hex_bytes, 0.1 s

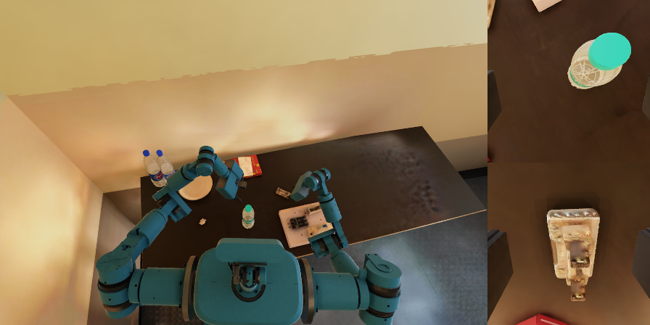R 268 1287 639, -31 94 17, -49 0 -87, 60. L -2 1071 527, 45 89 -12, -28 1 -96, 72. Camera 1344, 0 84 54, 100 0 0

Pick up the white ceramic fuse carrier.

7E38048467ED7F77DA30D800800800800800800000
